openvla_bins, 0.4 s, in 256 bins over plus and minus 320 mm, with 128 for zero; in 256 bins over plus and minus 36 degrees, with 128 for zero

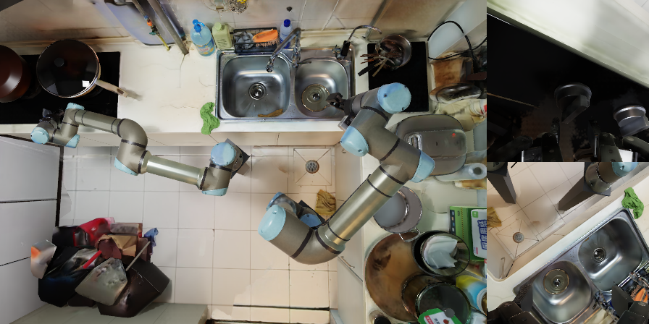R 335 -177 1004, -13 -7 99, -81 -57 -14, 87. L -1050 -287 1606, -26 -53 81, -88 47 3, 35. Camera 1530, -9 -9 -99

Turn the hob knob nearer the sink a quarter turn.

128 128 128 128 128 128 254 128 128 130 128 129 128 99
